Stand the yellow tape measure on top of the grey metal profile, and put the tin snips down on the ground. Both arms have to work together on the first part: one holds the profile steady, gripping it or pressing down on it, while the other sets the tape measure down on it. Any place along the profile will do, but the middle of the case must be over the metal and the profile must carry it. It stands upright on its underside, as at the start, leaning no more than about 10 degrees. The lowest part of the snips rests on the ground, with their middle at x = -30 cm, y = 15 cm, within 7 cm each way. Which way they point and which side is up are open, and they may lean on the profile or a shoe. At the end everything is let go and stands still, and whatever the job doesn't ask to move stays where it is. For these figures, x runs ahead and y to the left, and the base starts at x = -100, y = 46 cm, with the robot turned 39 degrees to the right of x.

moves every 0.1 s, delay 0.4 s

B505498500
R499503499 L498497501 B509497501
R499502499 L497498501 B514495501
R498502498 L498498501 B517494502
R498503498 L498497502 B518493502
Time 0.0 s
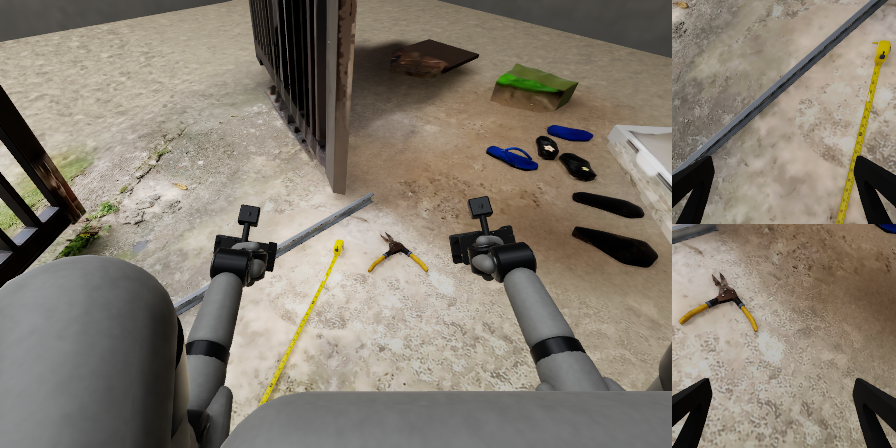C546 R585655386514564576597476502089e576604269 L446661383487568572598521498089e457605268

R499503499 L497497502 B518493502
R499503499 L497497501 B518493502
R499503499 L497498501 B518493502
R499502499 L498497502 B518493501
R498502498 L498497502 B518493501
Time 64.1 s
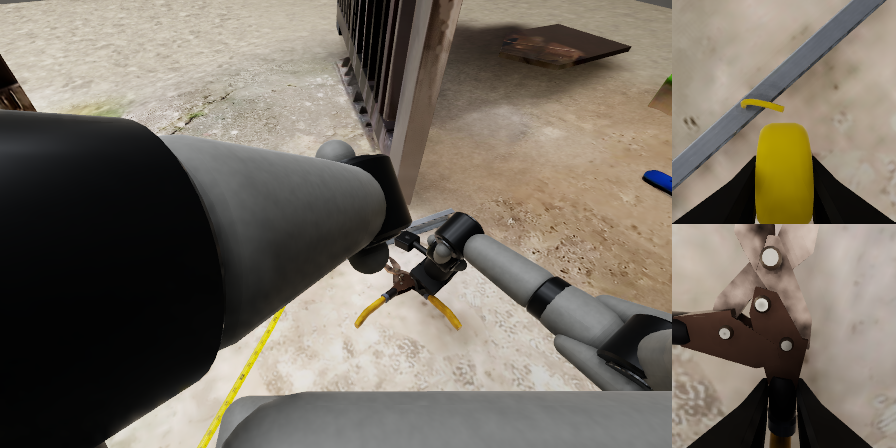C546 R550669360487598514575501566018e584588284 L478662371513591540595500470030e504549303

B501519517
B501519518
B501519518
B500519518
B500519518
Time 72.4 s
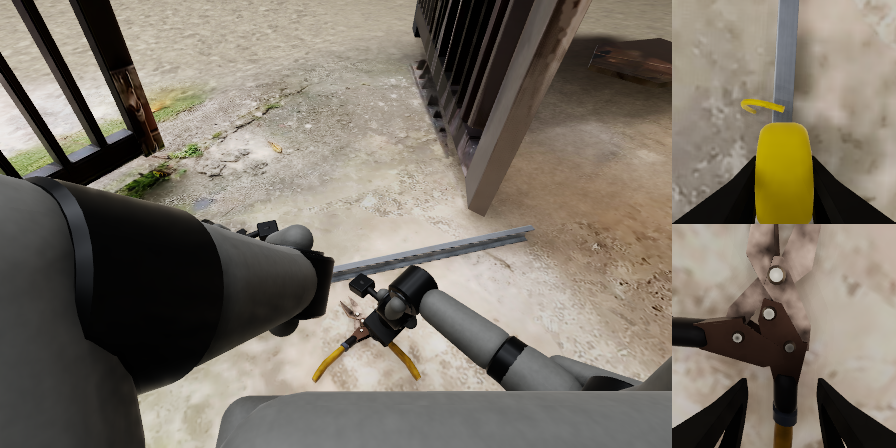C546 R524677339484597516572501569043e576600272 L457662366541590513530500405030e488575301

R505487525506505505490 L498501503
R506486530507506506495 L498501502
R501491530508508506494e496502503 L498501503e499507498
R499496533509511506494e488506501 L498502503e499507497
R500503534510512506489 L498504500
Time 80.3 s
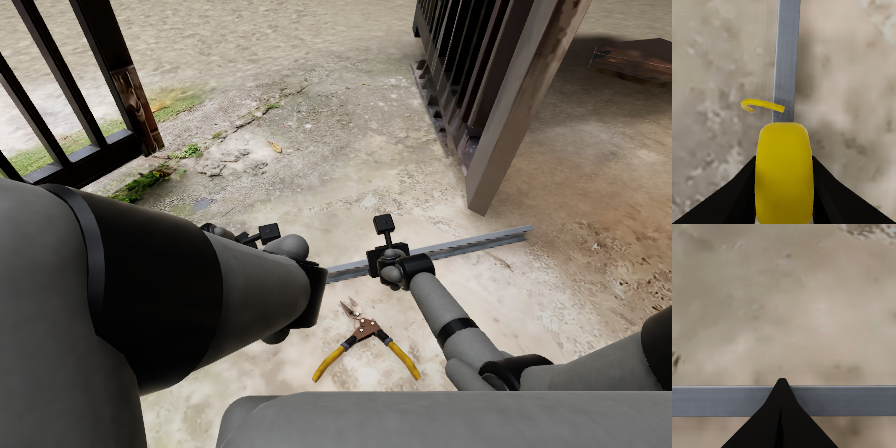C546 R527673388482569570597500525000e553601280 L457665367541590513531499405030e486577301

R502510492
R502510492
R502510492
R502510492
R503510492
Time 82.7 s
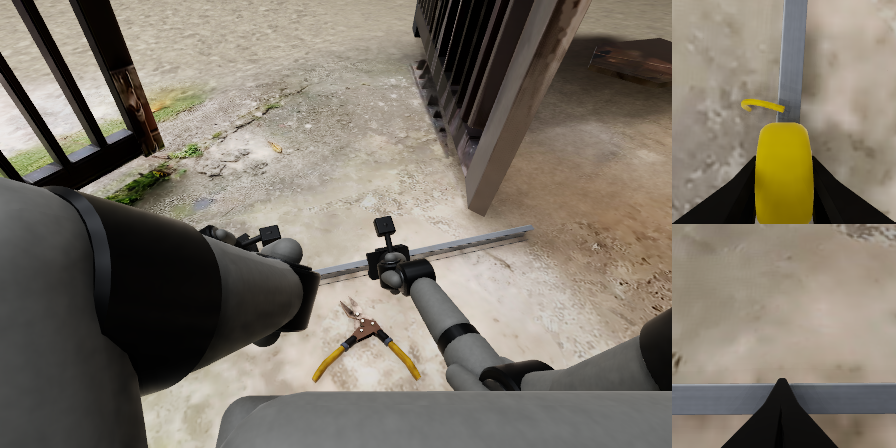C546 R527673388481567572597500525000e553602279 L456668368540591513532500405030e484578300

R503514489 L500500500
R503514489 L500500500
R503515489 L501502499
R503514490 L501502499
R503514489 L501501499
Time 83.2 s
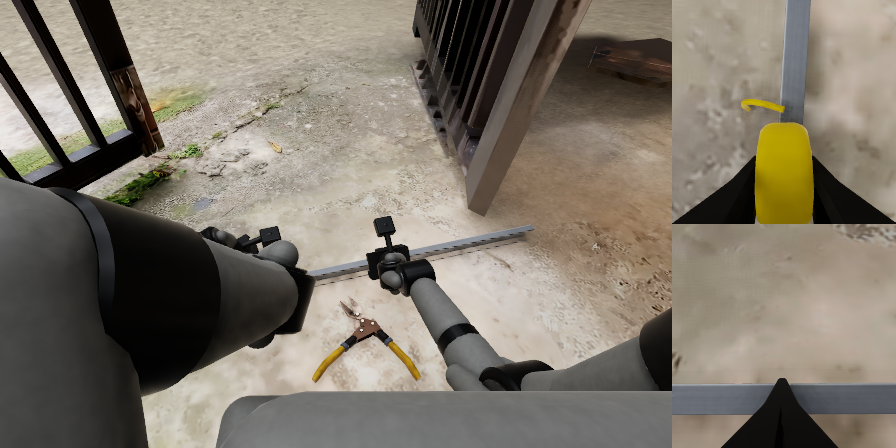C546 R527673388481567572597500525000e553602279 L456669369540591513531500405030e483579300

R502513489 L501501499
R503513490 L501502499
R503513490 L502500498
R502513490497500499500 L502497497
R503513490 L501499496
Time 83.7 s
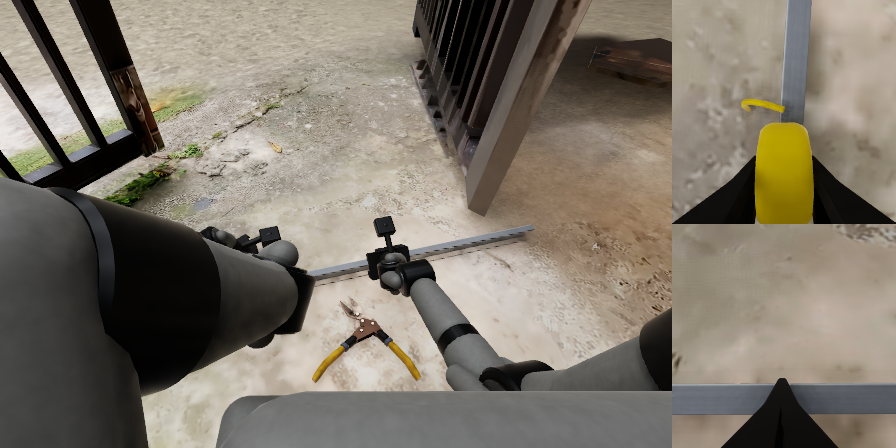C546 R527673388481566572597500525000e553602279 L456669369540591513531500405030e483579300

R503513490497500499500 L504503495
R503513490497500499500 L506506495
R503513490497500499500 L504507495
R503513491497500499500 L503508496
R503513491497500499500 L503508496
R502513491497500499500 L502508497
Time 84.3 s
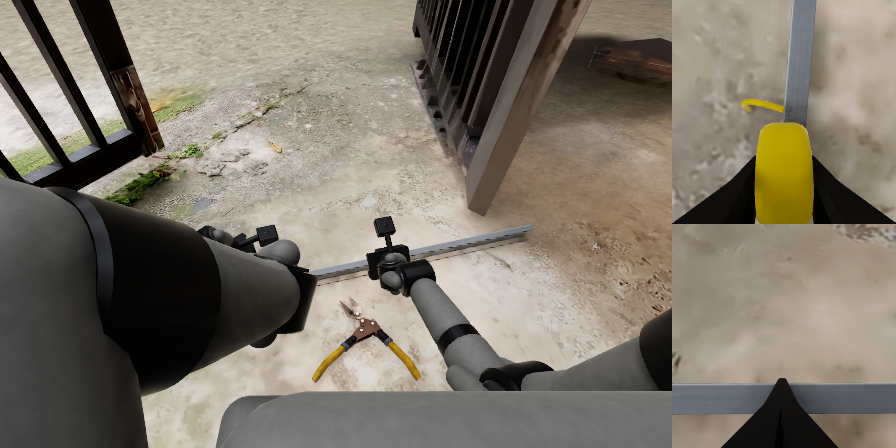C546 R527673388481566572597500525000e553602278 L455668368540591514533501406030e483579300

R502513490497500499500 L500500500
R502512490497500500500 L500500500
R502512491497500500500 L501502498
R502512491497500499500 L501502498
R502512491497500499500 L501502498
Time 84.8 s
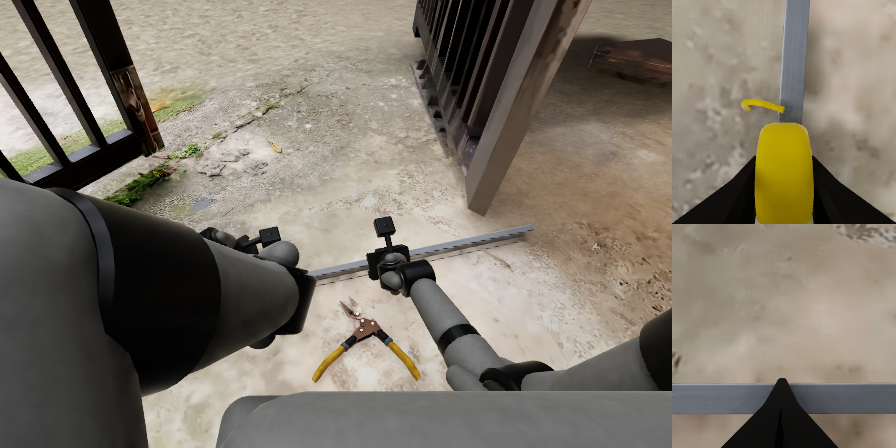C546 R527673388481566573597500525000e553602278 L456669368540591513531500405030e483579300

R502512491497500500500 L502503498
R502512491497500500500 L502504497
R502512491497500499500 L502503497500500500531
R502512491497500499500 L502504497500500500531
R502512491497500500500 L500503497500500500527
R502512491497500500500 L501504497499500500507
R502512491497500499500 L502504497
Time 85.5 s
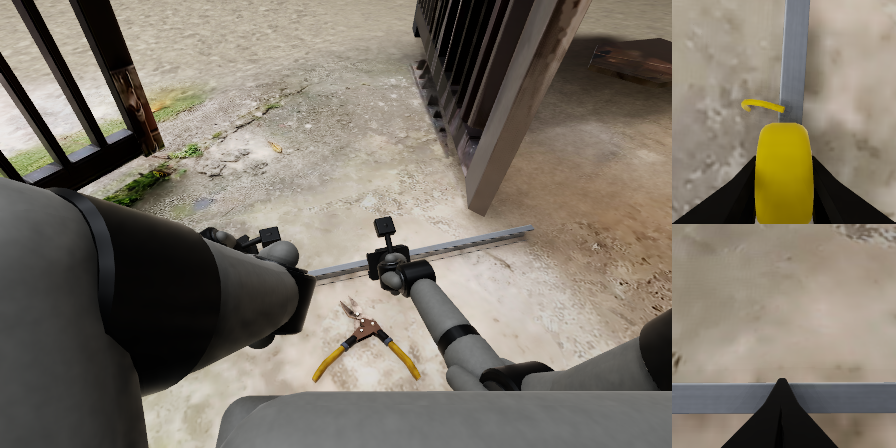C546 R527673388481566573597500525000e553602278 L456669368540591513531500405033e483579300

R501512491497500499500 L502504497
R502512491497500500500 L502504497
R502512491497500500500 L501501496
R502512491497500499500 L500498496
R501508492497500499500 L499491496
R501504494497500500500 L499485495
R502496496497500500514 L499479496
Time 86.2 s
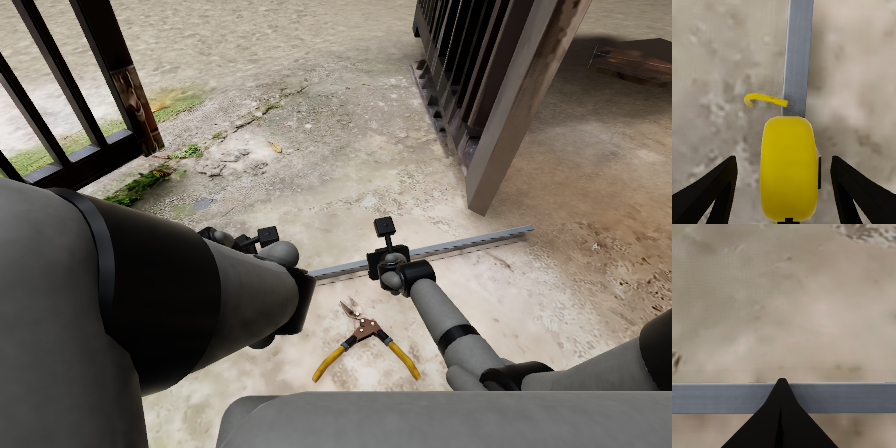C546 R527673388481566573597500525000e553602278 L455668368539591514532501405059e483578300

R502487499498500499512 L500477497
R500479498499500500528 L500477496
R498471499501500501519 L499477496
R501471496502501501528 L499479496
R503476492501501500520 L499481496
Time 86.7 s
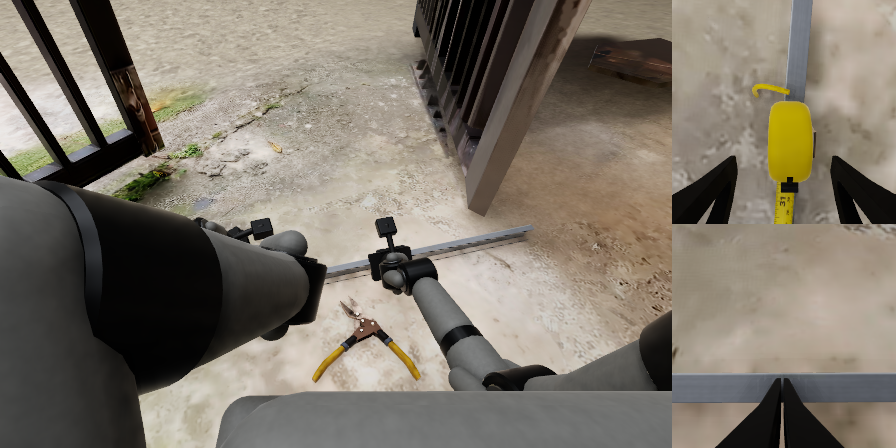C546 R529672386482570569597499526015e555604276 L452657368539591515533501406059e487574302

R502485490500500500523 L501488496
R501489493500500500514e497506489 L502494496
R500493497500500500508e495504493 L503500495
R497497500 L503503495
R497496503 L503504495
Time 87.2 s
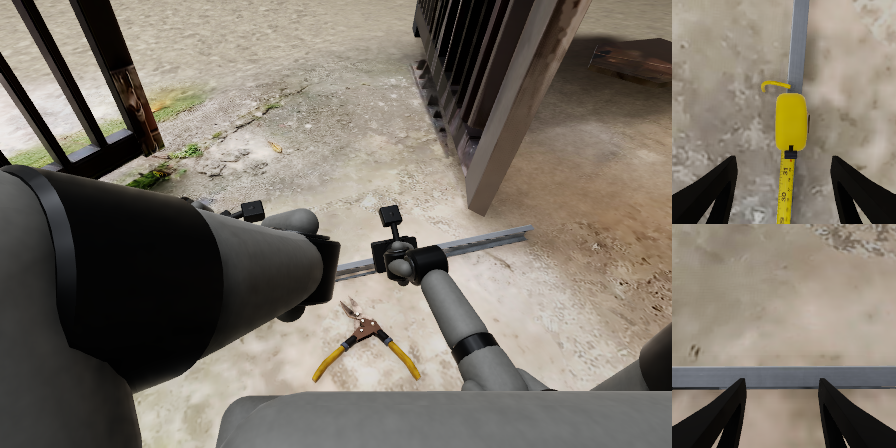C546 R530661383482569570597499525052e558606271 L450647368538591515533501406059e490570303

R497496503 L503504496
R497496503 L503504496
R498496503 L503504496
R498496503 L503504496
R498497503 L503504495
R498497503 L503504496
R498497503 L502503498
R498497503 L501502498
R498497503 L501502498
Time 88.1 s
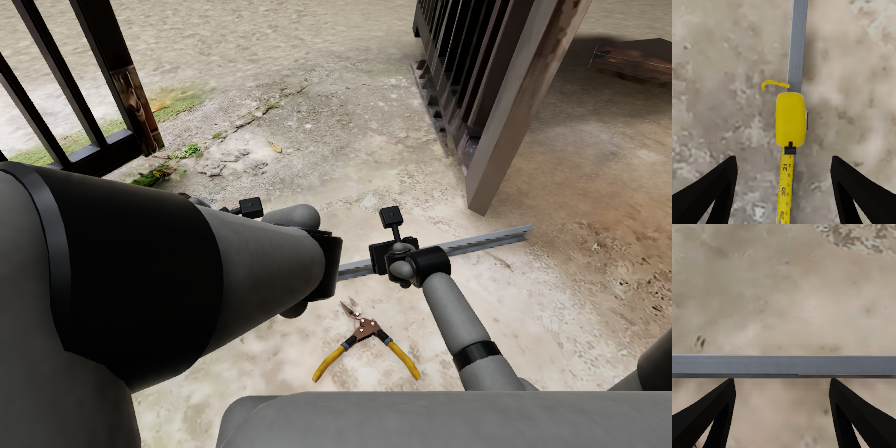C546 R529660381482570569597499526059e558607268 L450646367539591514532501405059e490569304

R499498502 L501502498
L501502498
L501503498
L501503498
L500502499
hold
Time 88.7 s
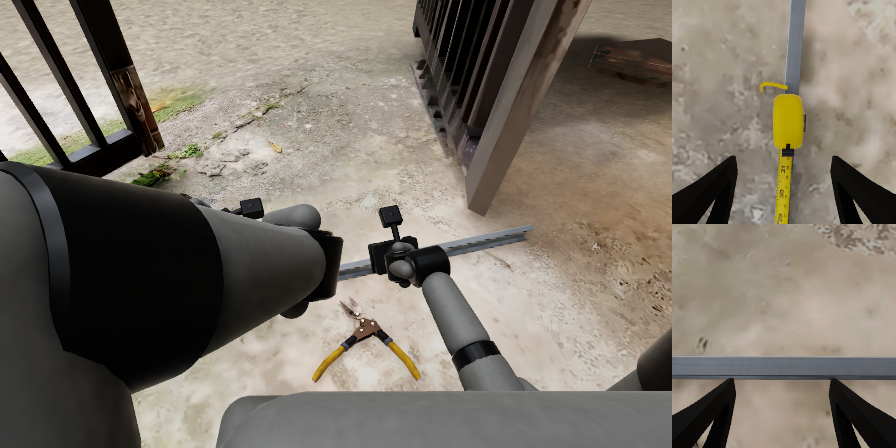C546 R529660381482570569597499526059e557607268 L450646367539591514532501405059e491569304

L500502499
L500502499
L500502499
hold
hold
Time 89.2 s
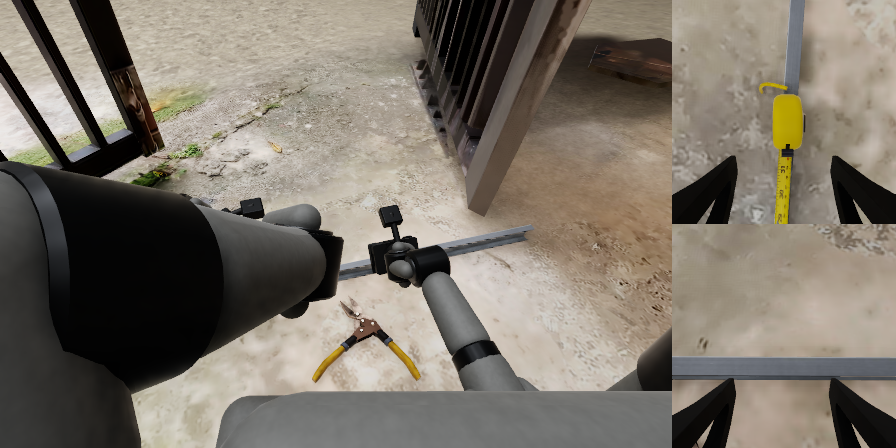C546 R529659381482570569597499526059e557607268 L450646367539591514532501405059e491569304

hold
hold
hold
hold
hold
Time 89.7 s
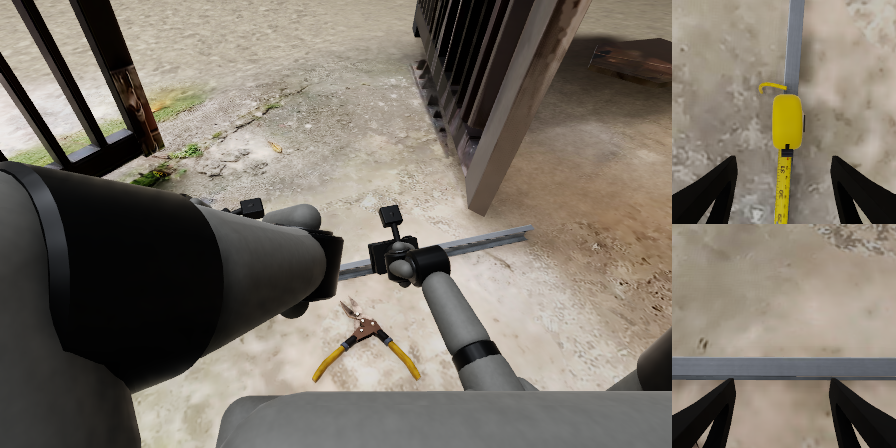C546 R529659381482570569597499526059e557607268 L450646367539591514532501405059e491569304

done
